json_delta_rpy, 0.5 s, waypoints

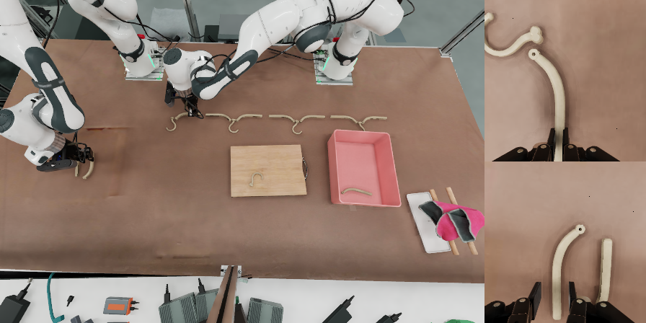R 541 -670 40, 0 0 -100, 19 -98 0, 35. L 282 -208 21, 0 1 -100, -100 1 0, 11. Camera 839 27 932, -32 0 -95, -1 100 0

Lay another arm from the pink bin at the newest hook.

{"right": {"position": {"x": 5.4, "y": 0.0, "z": -22.6}}, "left": {"position": {"x": -0.2, "y": -5.9, "z": -5.4}, "rotation": {"roll": -0.2, "pitch": -0.2, "yaw": -0.2}, "grip": 0.00}}
